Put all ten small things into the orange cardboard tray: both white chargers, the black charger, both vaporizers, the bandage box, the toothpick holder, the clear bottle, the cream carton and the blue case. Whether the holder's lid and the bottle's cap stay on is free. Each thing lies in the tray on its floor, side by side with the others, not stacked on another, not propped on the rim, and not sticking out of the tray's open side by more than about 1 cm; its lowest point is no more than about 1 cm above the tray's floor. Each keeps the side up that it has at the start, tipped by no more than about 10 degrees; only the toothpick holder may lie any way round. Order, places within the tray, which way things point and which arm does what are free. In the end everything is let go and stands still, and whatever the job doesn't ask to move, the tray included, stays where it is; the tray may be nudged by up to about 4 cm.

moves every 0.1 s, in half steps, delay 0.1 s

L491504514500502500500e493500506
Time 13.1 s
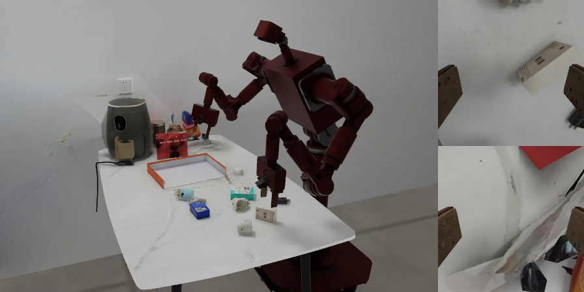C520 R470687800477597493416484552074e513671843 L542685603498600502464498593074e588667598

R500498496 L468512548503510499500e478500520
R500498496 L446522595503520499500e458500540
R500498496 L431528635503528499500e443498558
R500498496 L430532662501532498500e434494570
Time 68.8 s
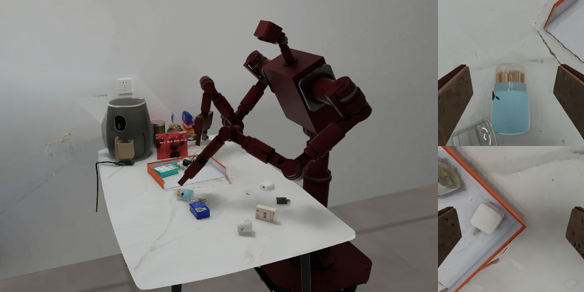C520 R472686764485599505532500595074e518670786 L457692662438577516524500597058e564661623

hold
L501512498
L503522497
L503528497
L503530497
L503520499
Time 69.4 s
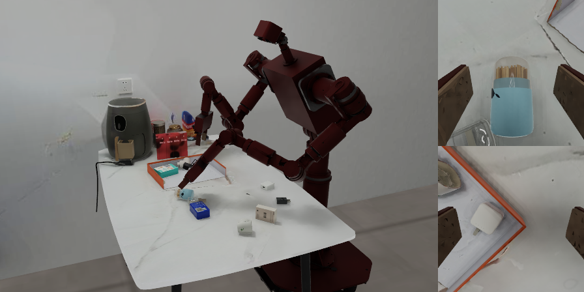C520 R472686764485599505531500595074e518670786 L458696662438577516524499597058e566663623

L500520500
L500526500e503500491
L501530498e503500491
L501528498
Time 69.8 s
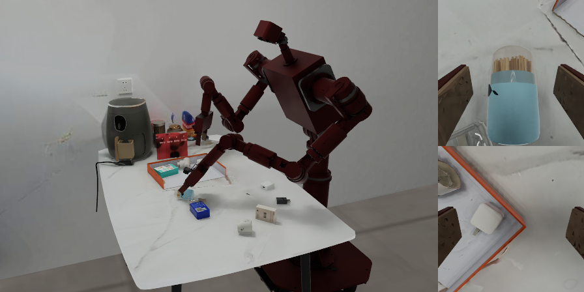C520 R472686764485599505531500595074e518670786 L458701661438577516524500597058e567664622

L500526500
L500524500
L500518500
L500518500
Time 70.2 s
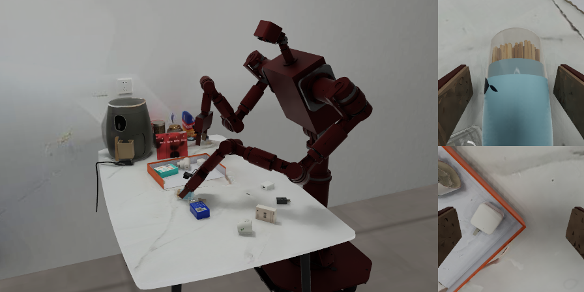C520 R472686764485599505531500595074e518670786 L458707661438577516524499597058e568664622

L500518500
L502512501
L500502500498500499476
L500500500498500499476e496494492
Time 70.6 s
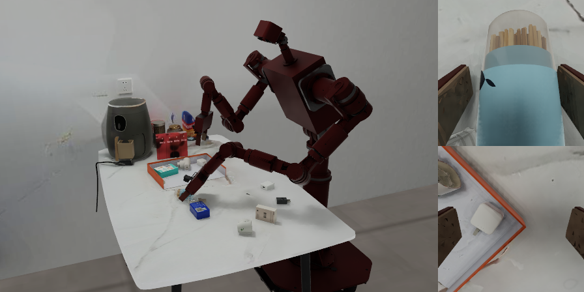C520 R472686764485599505531500595074e518670786 L458709661438577516524500597051e569665622

L500500500500500500491
L500500500500500500491
L500500500500500500491
L500488500
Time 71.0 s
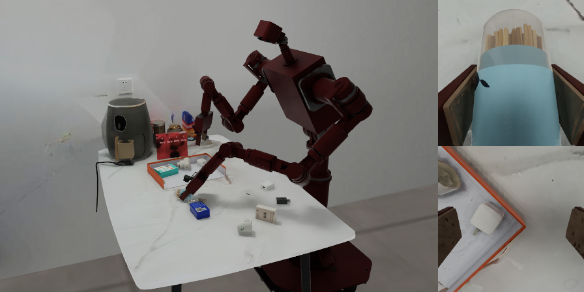C520 R472686764485599505531500595074e518670786 L458710661438577515524500597044e568664622

L500476500
L499472502
L500470500
L500470500
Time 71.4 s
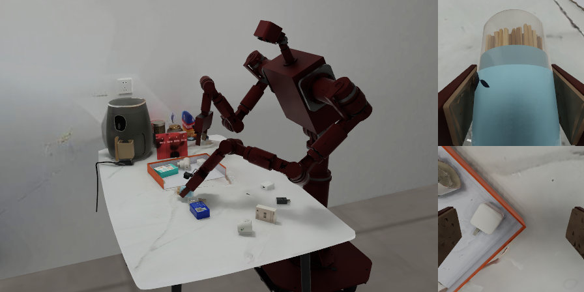C520 R472686764485599505531500595074e518670786 L458706661438577515525501597044e567664621

L500484500
L500496500
hold
hold
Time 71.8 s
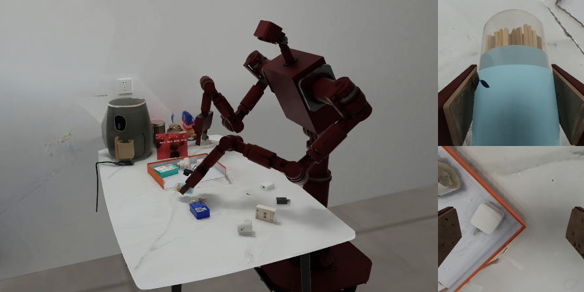C520 R472686764485599505531500595074e518670786 L458703661438577515524501597044e566662621

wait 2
L497502520500506500490e492496505
L491504571503518499490e474482518
L485506627503532497490e452466538
L484502660503540497490e438450554
L483496668503542499490e432438562
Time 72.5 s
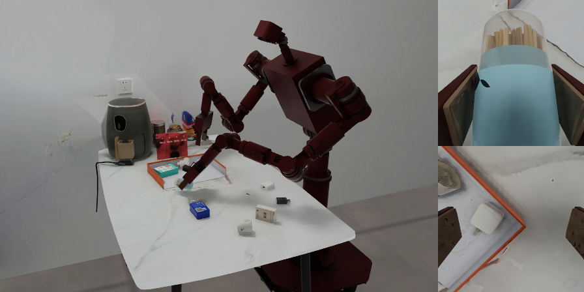C520 R472686764485599505531500595074e518670786 L456704680443578526540498592044e560658626

L483490651499538502490e438434565
L483482622499530504490e450438560
L485480588500520504490e465448549
L488486551500510504490e480468531
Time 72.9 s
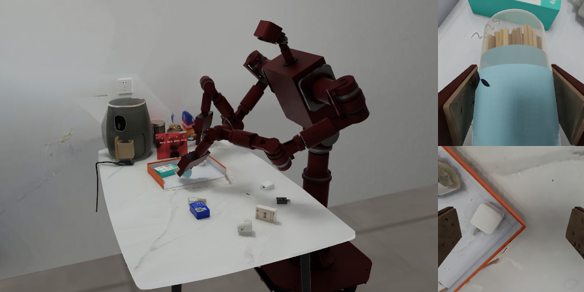C520 R472686764485599505531500595074e518670786 L453702708451577540562499579044e549646638

L494494517e493488512
hold
hold
hold
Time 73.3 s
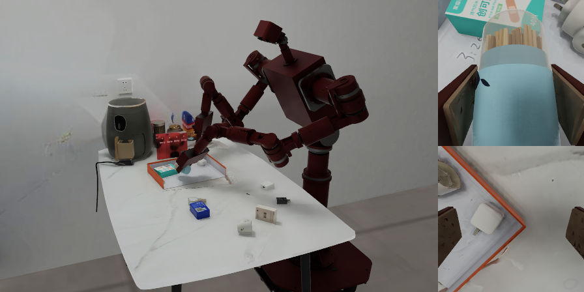C520 R472686764485599505531500595074e518670786 L452701713451577541564500577044e547643641

hold
L500512500
L502524501
L502528501
L502520501e496492500
L501512503e493488495
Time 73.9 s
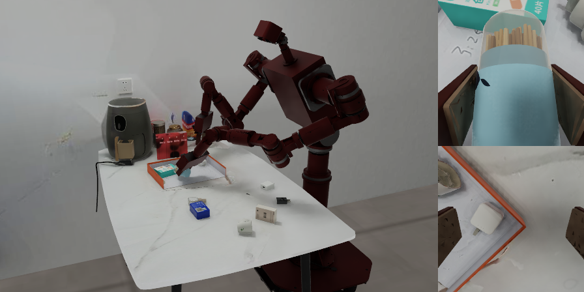C520 R472686764485599505531500595074e518670786 L452705713451577541564500577044e547644642

L498510499
L498508499
L501508498
L500504500498502499514
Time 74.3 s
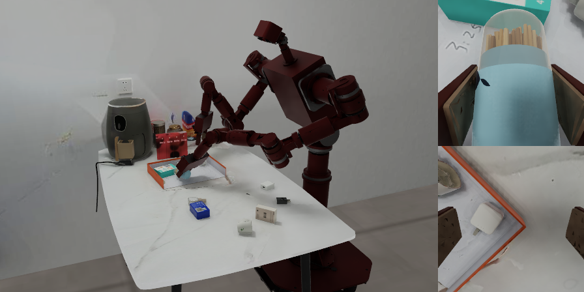C520 R472686764485599505531500595074e518670786 L452707713451577541564500577044e546642642

L500502500498502499513e494492498
hold
hold
hold
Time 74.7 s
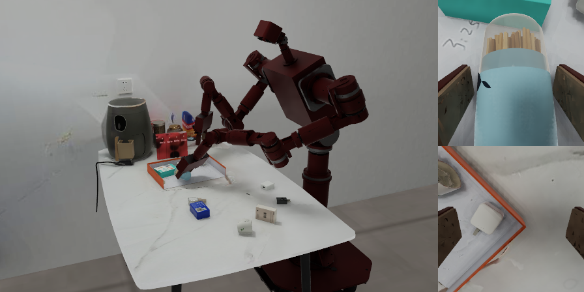C520 R472686764485599505531500595074e518670786 L452708712451577541565501576056e546641642

hold
L500488500
L500476500
L500472500
L498472499
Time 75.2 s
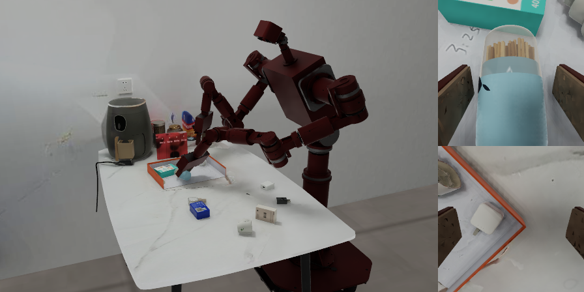C520 R472686764485599505531500595074e518670786 L452705713452577541565500576056e545640641

L498472499e488478481
L500470500e487474478
L499470497
L499480497
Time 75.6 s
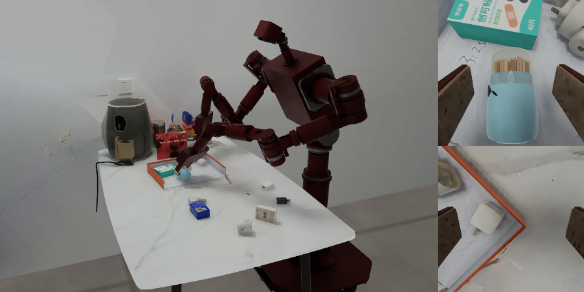C520 R472686764485599505531500595074e518670786 L452699713451577541565500576056e543637638

L500480500500500500516
L500474500500500500516
L500472500
L500472500e489472483
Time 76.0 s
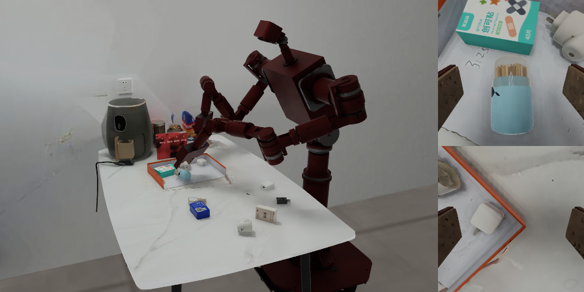C520 R472686764485599505531500595074e518670786 L452694713451577541565501576072e542634636

L500472500e487470483
L499470497
L499482497
L498496499
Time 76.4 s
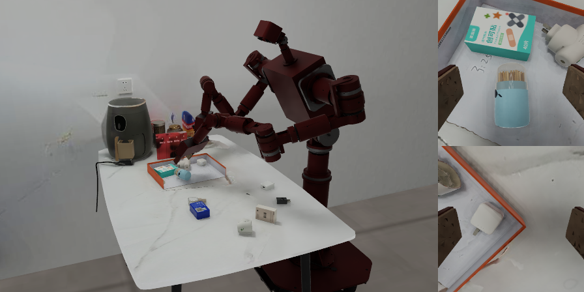C520 R472686764485599505531500595074e518670786 L452689713451577541565501576072e540630634

hold
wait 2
L501500496e501502496
L500504483498500499500e502504490
L496506464494500498500e504504484
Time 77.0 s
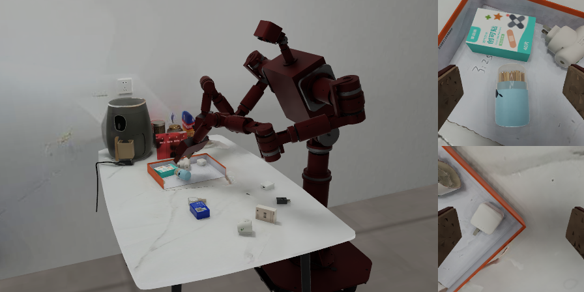C520 R472686764485599505531500595074e518670786 L452688711451577541565501576072e540630633

L497510445492502497500e504506478
L500514432491502495500e507510469
L501518417489504494500e509512465
L505520406490506492500e513512460
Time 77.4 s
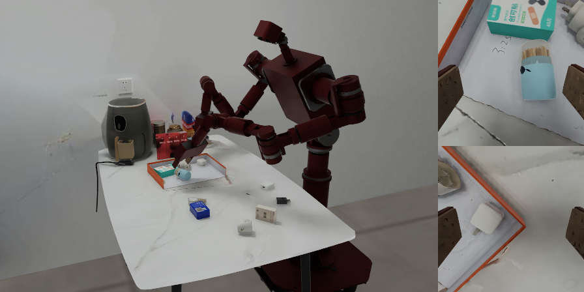C520 R472686764485599505531500595074e518670786 L452690700454581537567504574072e541631628

L511524393489506490500e515514454
L521524386489508490500e518514451
L526524382490512488500e521516448
L535522376492514486500e523516449
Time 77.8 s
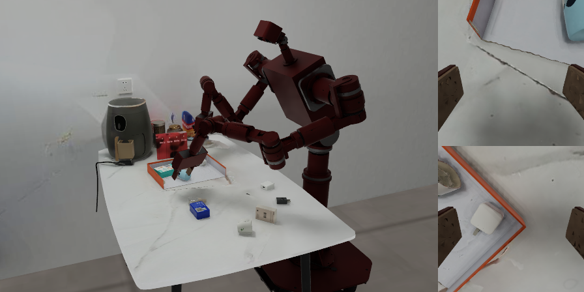C520 R472686764485599505531500595074e518670786 L455695677462587532572505569072e545634618

L545520378495516485500e526516446
L554520377497520486500e530516443
L561514380499522487500e533516444
L567510382502522488500e538516444
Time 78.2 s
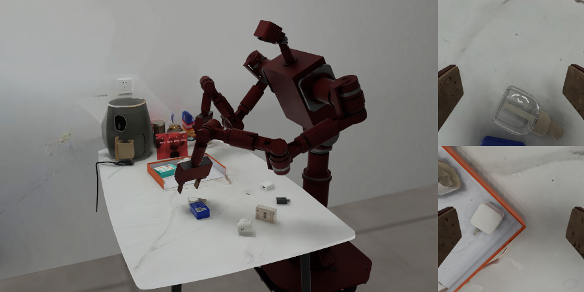C520 R472686764485599505531500595074e518670786 L465699651476591533582501557072e551637607

L573508388506524489500e540514444
L578502392507524492500e542512445
L581496400508526495500e545512448
L582494409512526496500e543510452
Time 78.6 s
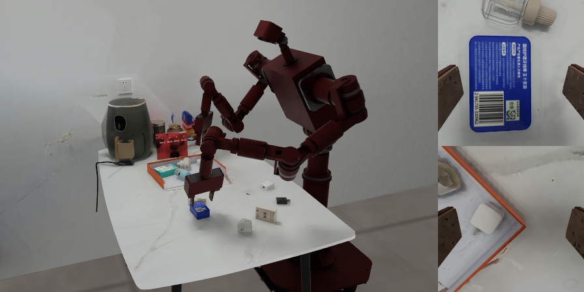C520 R472686764485599505531500595074e518670786 L481700628490591540591493540072e559640595

L582488415515526499500e544510456
L580484421515526501500e545508459
L579482429516524504500e544506461
L574480438515522506500e543506465
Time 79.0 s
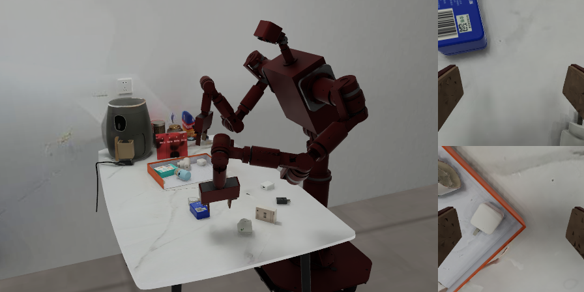C520 R472686764485599505531500595074e518670786 L498697611499586551598490519072e568642586

L570480443514520507500e540504468
L563480451514518507500e538504473
L556480459512516509500e532502478
L548482467510514508500e528502481
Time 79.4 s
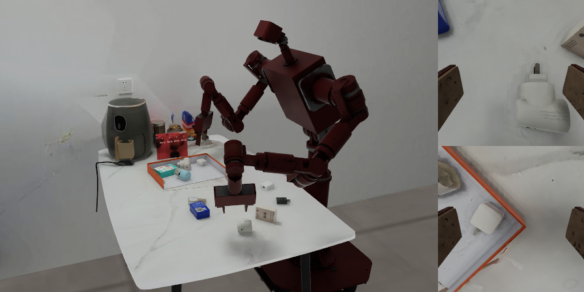C520 R472686764485599505531500595074e518670786 L512692599503580560600495503072e576643580

L540488472509512505500e523500485
L527490480507508505500e514500490
L515494488e510502495
L505498498e505502498
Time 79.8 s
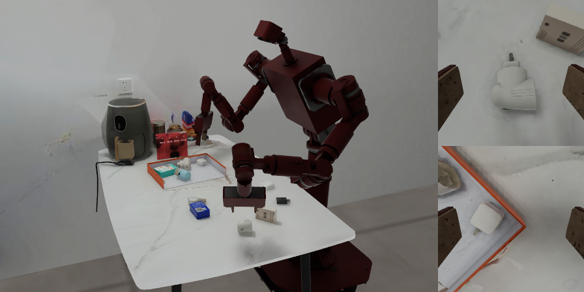C520 R472686764485599505531500595074e518670786 L519690594504577564600499495072e580643577

hold
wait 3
L500512500
L499524502501500503500
L499528502
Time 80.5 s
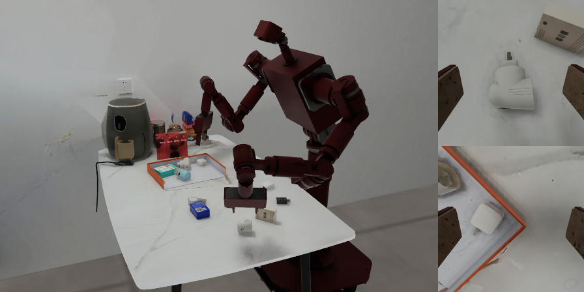C520 R472686764485599505531500595074e518670786 L520691594504577564600500495072e581644577

L501528503
L501522503
L500524500
L500528500
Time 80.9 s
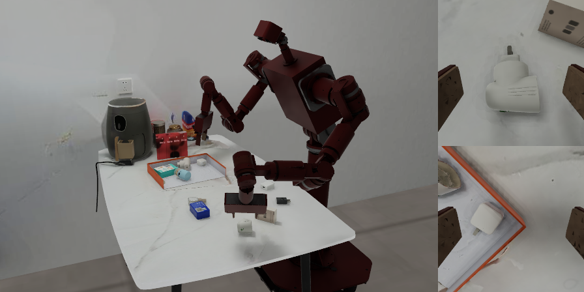C520 R472686764485599505531500595074e518670786 L520696595503576565600501495072e581646578

L499530502
L500528500
L500528500
L500528500
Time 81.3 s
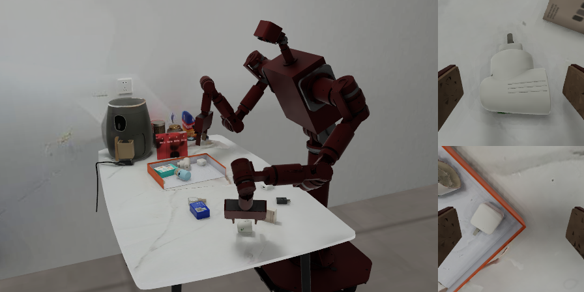C520 R472686764485599505531500595074e518670786 L520702595503576565600501495072e581647579

L499528502
L499522502
L500518500
L500518500
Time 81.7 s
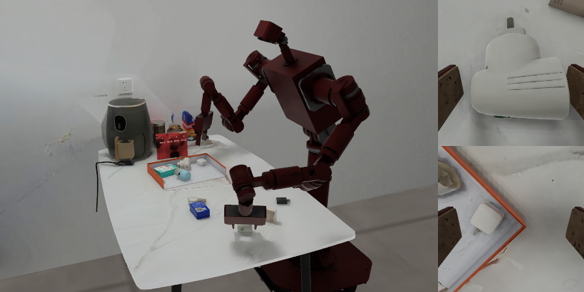C520 R472686764485599505531500595074e518670786 L520707595503576565600501495072e580648580

L500510500500500500472
L500502500500500500472
L500500500500500500489
L500500500500500500490
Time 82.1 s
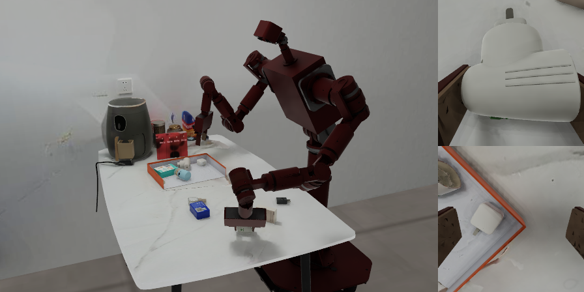C520 R472686764485599505531500595074e518670786 L520709595503576565600501495055e580648581

L500500500500500500490
L500488500
L500476500
L500472500
L500472500
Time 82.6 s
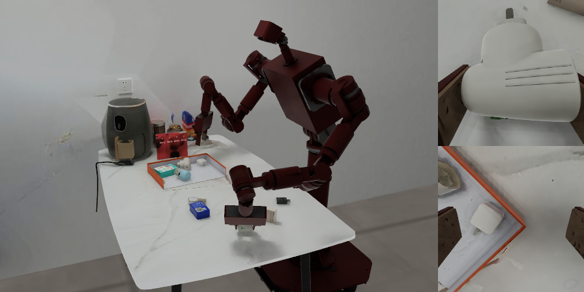C520 R472686764485599505531500595074e518670786 L520706595504576564600500495055e580648580

L500472500
L500478500
L500478500
L500474500
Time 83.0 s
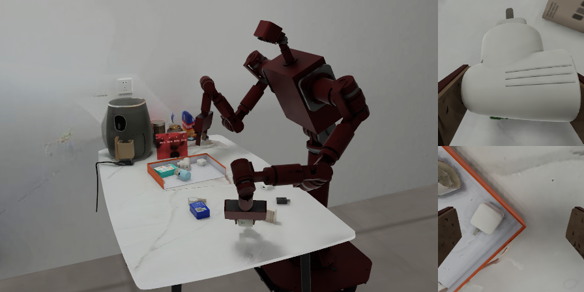C520 R472686764485599505531500595074e518670786 L520701595504576564600500495055e581647579

L500470500
L500470500
L501472498
L501478498
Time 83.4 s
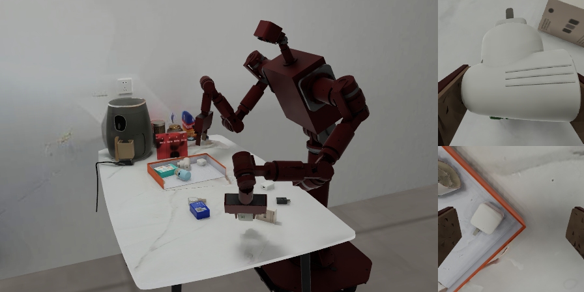C520 R472686764485599505531500595074e518670786 L520695595504576564600500495055e581645578

L498476499
L500472500
L500472500
L500472500
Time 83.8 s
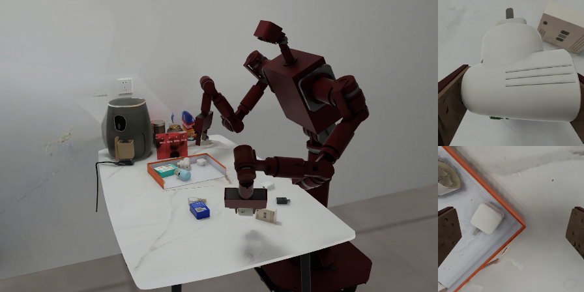C520 R472686764485599505531500595074e518670786 L520690595504576564600500495055e581644577

L500470500
L500476500
L500490500
hold
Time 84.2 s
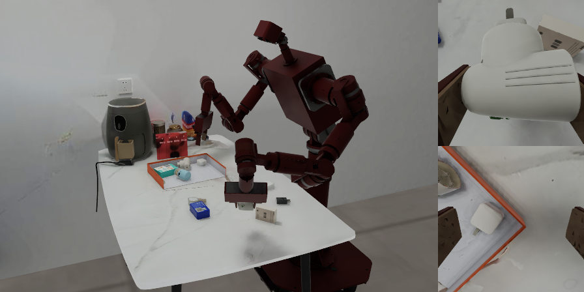C520 R472686764485599505531500595074e518670786 L520685595503576564600500495055e581643576

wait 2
L497500503e497500501
L488504510497498497490e492500505
L473510520493494495490e484500509
L460516532491490495490e477500515
L448522543490486492490e471500521
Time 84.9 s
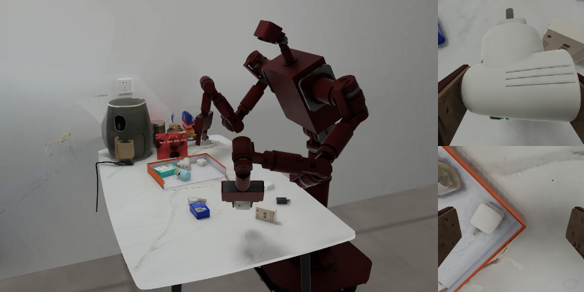C520 R472686764485599505531500595074e518670786 L515687599503579562600497500055e578642578

L440524554488484491490e462498527
L431524566486484493490e459498532
L425526577485482494490e455496537
L421526588484480496490e453496542
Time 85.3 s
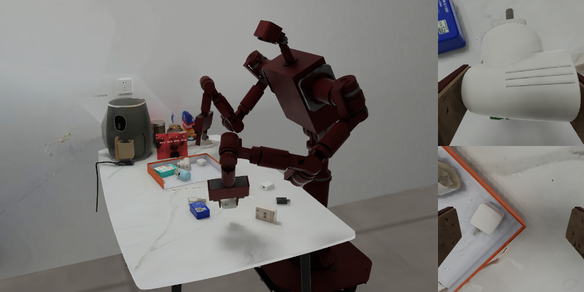C520 R472686764485599505531500595074e518670786 L503691610500584555599492512055e571642583

L419524598486480497490e450494548
L417520610487478500490e448492553
L419516622488478504490e450492556
L425512630489480507490e453492559
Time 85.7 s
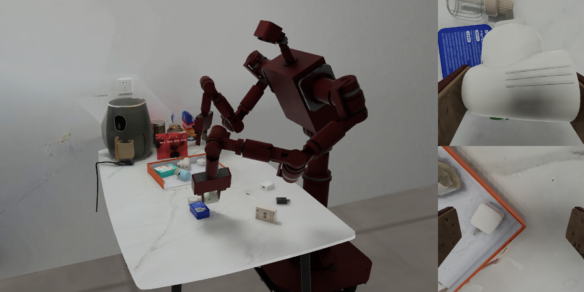C520 R472686764485599505531500595074e518670786 L485696631493589545595492530055e561641594

L430508638493480508490e453488564
L437502647496480511490e456488567
L448498653500482513490e460486568
L458494659502486511490e462484569
